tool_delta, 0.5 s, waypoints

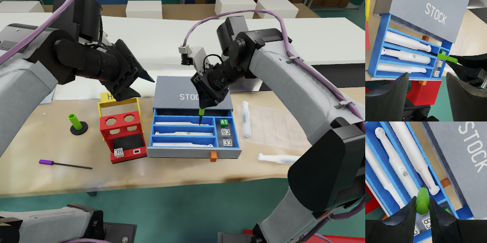R 71 407 410, -53 80 29, 47 0 88, 17. L -96 322 384, 37 67 65, 69 -66 29, 52. Camera 628, 2 77 64, 100 -2 0

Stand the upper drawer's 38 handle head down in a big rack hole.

R495497495469499541483 L483479529493477547501
